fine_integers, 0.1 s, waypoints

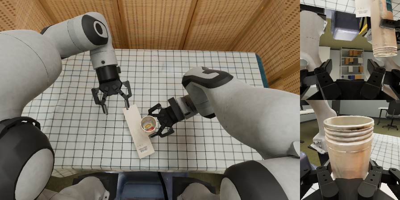R 288 -6 177, -44 84 -31, 88 47 3, 63. L 327 112 288, -85 -27 -46, 30 -95 0, 68. Camera 149 -17 863, 36 1 -93, 5 -100 1
28799,-645,17680,-9916,-16875,-7531,6286,32722,11174,28818,25241,3900,-15375,6805

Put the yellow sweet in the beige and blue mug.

29984,4677,15318,-9909,-16802,-7243,2358,33024,19044,29816,25276,3775,-15515,6770
